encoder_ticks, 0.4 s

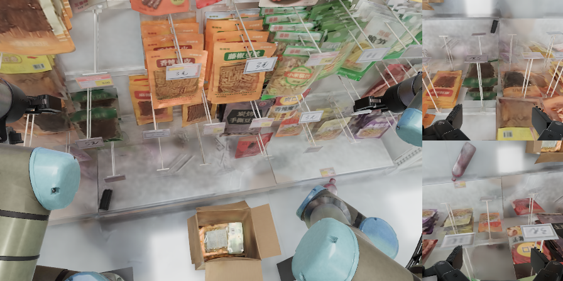R joints 41 -126 126 -108 -74 -40, 361 -471 858, 39 -2 -92, 10 99 2, 87. L joints 72 -126 111 -103 -82 -14, 380 427 987, 47 0 -88, 2 100 1, 88. Camera -59 163 1561, 47 -17 -87, -19 -98 9
2516,615,3484,825,1202,1592,87,2868,618,3312,873,1113,1890,88

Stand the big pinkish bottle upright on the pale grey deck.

2484,716,3622,636,1159,1615,87,2868,618,3312,873,1113,1890,88
